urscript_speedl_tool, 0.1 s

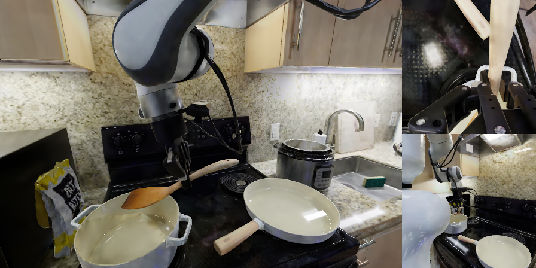R -38 215 370, 25 97 -4, -11 -1 -99, 16. Camera 424, -1 25 97, 100 2 0

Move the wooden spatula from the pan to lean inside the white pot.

speedl(in_tool([-0.071, 0.035, -0.020, 0.00, 0.05, -0.01]), a=5)
rq_move(255)
